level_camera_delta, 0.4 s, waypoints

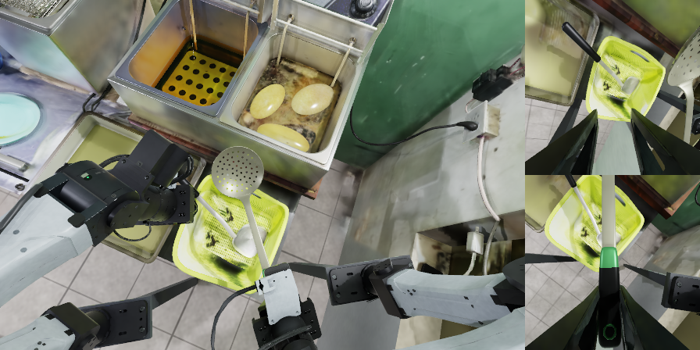R 63 533 -75, -11 92 38, 95 -2 31, 26. L -127 528 98, 19 98 12, 98 -19 4, 43. Camera 801, 7 95 31, 100 -7 0

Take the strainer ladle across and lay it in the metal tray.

R500500500500500500474 L638435455464471517501
